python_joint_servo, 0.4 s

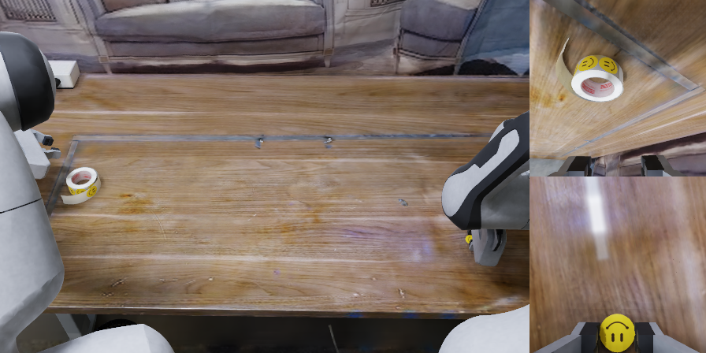R joints -30 27 12 -140 -19 165 -36, 449 -371 25, -2 1 -100, 98 -18 -2, 24. L joints 23 41 12 -100 -72 113 0, 611 489 119, 46 -66 -59, 82 57 -1, 34. Camera -176 42 846, 69 0 -72, 0 -100 0
right.servo_j([-0.531, 0.471, 0.205, -2.446, -0.334, 2.875, -0.626])
right.gripper.move(0.024)
left.servo_j([0.406, 0.709, 0.204, -1.740, -1.258, 1.969, -0.006])
left.gripper.move(0.034)

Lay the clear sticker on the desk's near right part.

right.servo_j([-0.490, 0.498, 0.163, -2.432, -0.365, 2.912, -0.602])
right.gripper.move(0.022)
